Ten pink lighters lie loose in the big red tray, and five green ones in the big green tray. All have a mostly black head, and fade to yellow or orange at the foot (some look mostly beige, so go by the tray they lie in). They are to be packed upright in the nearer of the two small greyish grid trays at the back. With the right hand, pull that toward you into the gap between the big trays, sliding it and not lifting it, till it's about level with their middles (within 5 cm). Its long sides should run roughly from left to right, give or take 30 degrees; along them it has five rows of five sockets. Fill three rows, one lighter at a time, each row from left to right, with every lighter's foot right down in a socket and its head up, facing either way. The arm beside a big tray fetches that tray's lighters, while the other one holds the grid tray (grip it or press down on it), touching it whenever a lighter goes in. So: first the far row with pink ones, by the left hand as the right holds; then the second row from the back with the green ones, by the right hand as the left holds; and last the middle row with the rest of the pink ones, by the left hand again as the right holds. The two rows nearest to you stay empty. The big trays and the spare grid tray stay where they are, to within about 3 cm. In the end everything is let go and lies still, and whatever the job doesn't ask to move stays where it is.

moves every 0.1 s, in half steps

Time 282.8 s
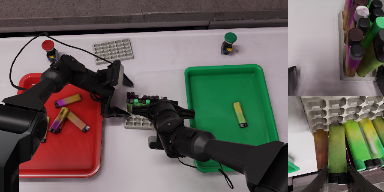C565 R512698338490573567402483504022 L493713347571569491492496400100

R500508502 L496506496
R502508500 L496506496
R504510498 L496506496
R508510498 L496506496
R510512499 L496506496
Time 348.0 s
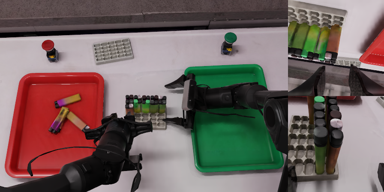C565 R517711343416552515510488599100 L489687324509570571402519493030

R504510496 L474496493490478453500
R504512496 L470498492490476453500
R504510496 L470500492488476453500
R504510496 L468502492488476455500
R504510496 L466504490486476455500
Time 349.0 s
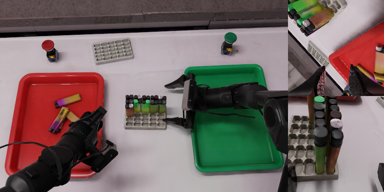C565 R517711343416552515510488599100 L470686322520569569438564454030

R504510496 L466514490482470457500
R504510496 L468516490482470457500
R504510496 L468516490482468457500
R504512496 L469518488482466455500
R504510498 L469516488482468455500
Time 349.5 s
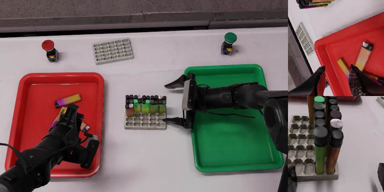C565 R517711343416552515510488599100 L460687321520570569468571437030

R504510496 L470518490482468455500
R504510496 L472518491482468455500
R504512496 L476518491482466455500
R504510498 L476518493483466453500
R504510498 L478518493483464453500
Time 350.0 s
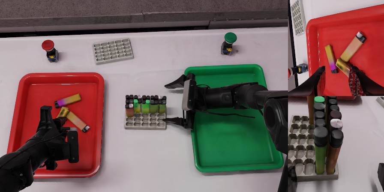C565 R517711343416552515510488599100 L450690320519570568502569428030

R504512496 L480518493484466453500
R504510496 L482518493484466453500
R504510496 L484518493484466453500
R504512496 L486516495485466449500
R504510496 L488518495485466449500
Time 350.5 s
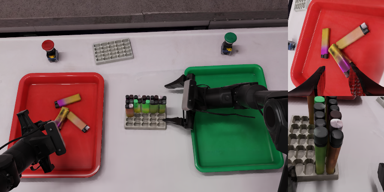C565 R517711343416552515510488599100 L442692318518571568536560428030

R504510496 L492518496485468449500
R504510498 L494520498483468449500
R504512496 L496522498483470449500
R504510496 L498524498483470449500
R504510498 L500524498483470447500
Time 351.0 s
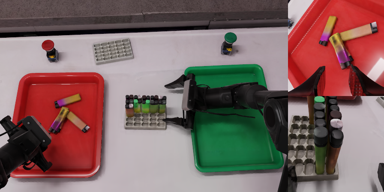C565 R517711343416552515510488599100 L436694318519572567565542437030

R504510496 L502524498483470445500
R504510498 L510518501486480457500
R504510496 L514516503486480455500
R504510496 L514514503486478453500
R504510496 L516510505490482459500
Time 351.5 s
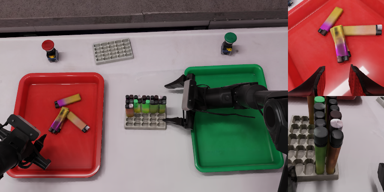C565 R517711343416552515510488599100 L433698317522573564582522447030

R504510496 L518510509492486462500
R504512498 L519512511492488464500
R504510498 L519514513490486459500
R504510496 L519508515492488464500
R504512496 L519500515498492472500
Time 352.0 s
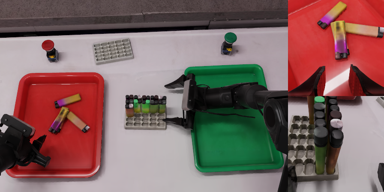C565 R517711343416552515510488599100 L432701316526575562588508454030

R504512498 L521496515501496478500
R504510496 L523494513501500480500
R504510498 L523494513501500480500
R504510496 L523494513503500480500
R504510496 L519494511503500484500
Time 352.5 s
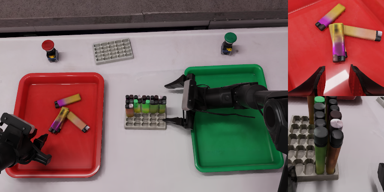C565 R517711343416552515510488599100 L433701317529574561589503454030

R504512498 L514494509503500488500
R506512498 L508494504502500494500
R506510496 L504496502
R504510496
R504510498
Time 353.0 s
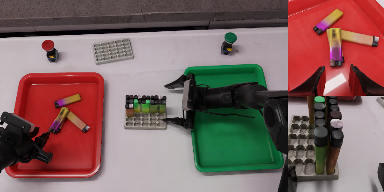C565 R517711343416552515510488599100 L434701318532572562589500454030

R504512496
R504512496
R506510498 L507512514502500498504
R506510498 L515522527504500498500
R504510496 L513518525
R504510498 L515518525506502500500
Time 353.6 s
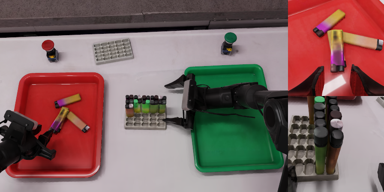C565 R517711343416552515510488599100 L435704321532571563590499456033

R506510498 L515520523506502500500
R506510498 L515522521506504502500
R504510498 L513518519504504502500
R504510496 L513512515
R506510498 L513510511
